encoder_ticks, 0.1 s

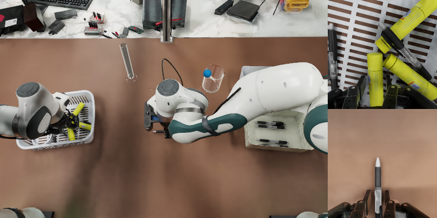R joints 28 46 27 -99 -29 138 -22, 398 2 14, 0 0 -100, 100 1 0, 27. L joints -22 11 9 -156 -4 167 -34, 389 448 18, 0 0 -100, 41 -91 0, 38. Camera 8 -1 937, 48 2 -88, 2 -100 -2
2367,2571,2355,923,1722,3615,1797,27,1792,2177,2149,275,2005,3948,1665,38

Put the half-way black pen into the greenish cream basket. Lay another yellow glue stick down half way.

2367,2571,2355,923,1722,3615,1798,0,1792,2177,2148,275,2005,3948,1666,0
